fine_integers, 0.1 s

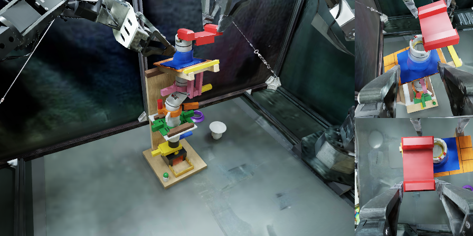R 199 -93 437, -21 50 -84, 97 0 -25, 45. L 230 2 400, -5 -86 -50, -100 6 0, 57. Camera -225 189 633, 67 -32 -67, -42 -91 1
19854,-9281,43704,-18884,-17626,-2638,4523,23031,205,40042,15310,-16167,8801,5717

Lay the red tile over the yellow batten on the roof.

18147,-8048,42437,-18082,-18159,-1755,0,23036,197,40021,15313,-16172,8791,5800
